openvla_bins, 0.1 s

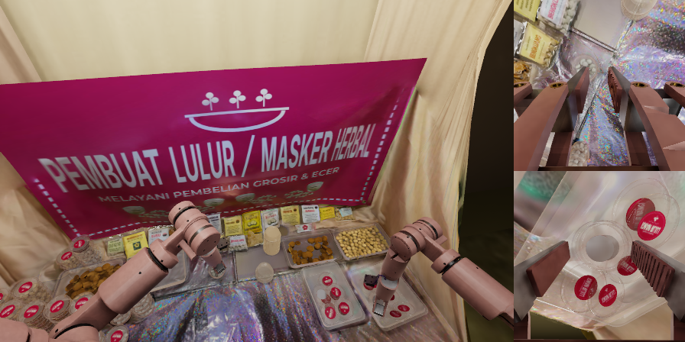R 386 413 779, 15 74 66, 47 -64 61, 68. L -119 289 756, 10 61 78, 58 60 -54, 22. Base. Camera 833, 0 -77 -63

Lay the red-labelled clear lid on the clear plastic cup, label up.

128 129 129 128 128 128 215 128 128 128 128 128 128 73 128 128 128
